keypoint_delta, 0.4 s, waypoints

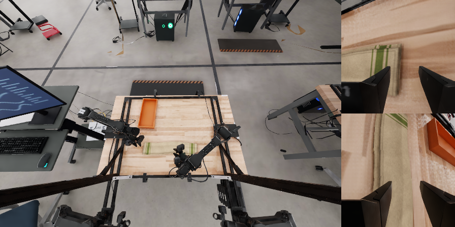R 18 936 96, -63 62 48, -1 -62 79, 35. L -289 964 149, 33 76 -56, -92 40 0, 35. Camera 1029, -1 91 42, 100 2 0

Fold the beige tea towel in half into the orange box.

R562395627459476444483516471 L517505498493503499501499495
